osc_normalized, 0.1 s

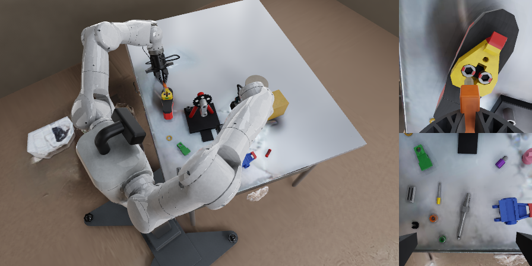R 391 -122 334, -5 21 -98, 94 -32 -12, 89. L 384 408 148, -13 -38 -91, 99 -9 -10, 14. Camera -6 -449 1199, 30 41 -86, 81 -59 0

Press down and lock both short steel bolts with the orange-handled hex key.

[0.000, 0.000, 0.000, 0.000, 0.000, 0.000, -0.98, 0.017, -0.033, 0.014, 0.010, -0.019, -0.019, 1.00]
